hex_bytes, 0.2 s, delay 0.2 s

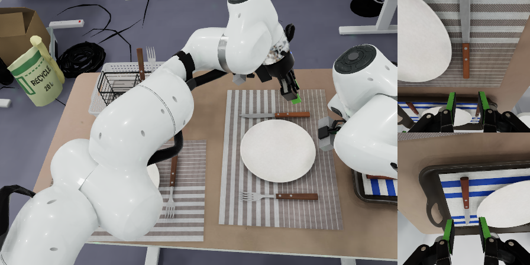R 349 755 427, 40 91 -4, 11 0 99, 41. L 178 763 645, 41 91 -3, 6 1 100, 40. Camera 867, -9 82 57, 99 12 0

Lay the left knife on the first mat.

done
